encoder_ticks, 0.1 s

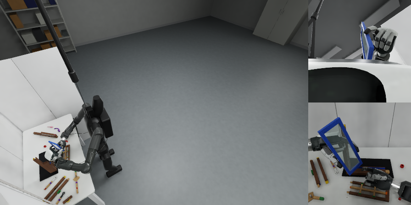R joints -27 -25 44 9 73 10 22, 401 20 195, -21 52 83, 78 60 -17, 34, tips -60 125 174, -54 182 167, -41 122 106, -58 127 97, -85 124 93. L joints -52 57 -48 -3 -35 -10 -29, 394 91 295, -47 -68 -56, 66 -69 28, 81, tips -4 101 190, -5 204 180, 5 124 115, 24 130 113, 45 130 116. Camera -29 1224 1692, -37 -59 -72, -84 53 0
1738,1764,2551,2149,2884,2161,2301,34,-60,125,174,-54,182,167,-41,122,106,-58,127,97,-85,124,93,1453,2697,1503,2008,1652,1932,1723,81,-4,101,190,-5,204,180,5,124,115,24,130,113,45,130,116

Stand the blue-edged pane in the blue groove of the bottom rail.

1732,1769,2562,2151,2893,2160,2300,31,-60,125,174,-54,182,167,-41,122,106,-58,127,97,-85,124,93,1455,2688,1509,2003,1639,1935,1714,56,-4,101,190,-5,203,180,5,124,115,24,130,113,45,130,116
